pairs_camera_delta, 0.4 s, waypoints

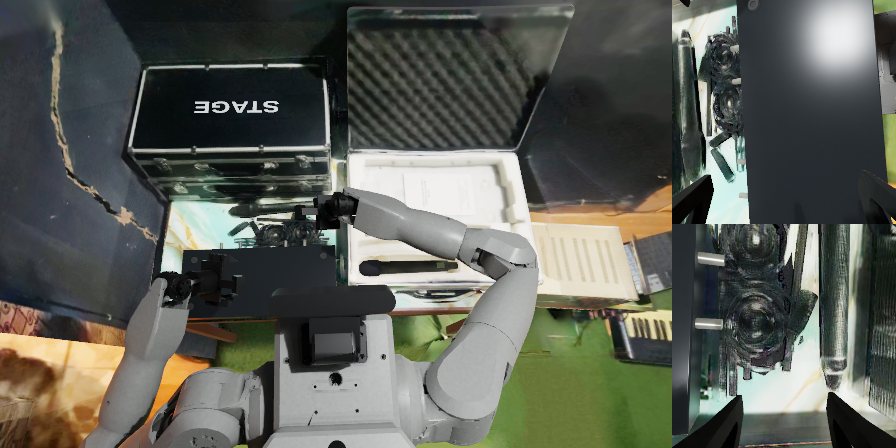R -56 -22 1324, -39 15 91, -8 -99 13, 52. L -282 148 1152, 45 2 89, -3 100 -1, 89. Camera 1364, -1 -34 -94

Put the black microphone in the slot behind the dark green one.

R: position x=-122 y=-39 z=+51 rotation rx=+0.8 ry=+0.6 rz=-1.1 grip=+1 | L: position x=+0 y=+0 z=+0 rotation rx=+0.0 ry=+0.1 rz=+0.0 grip=+1
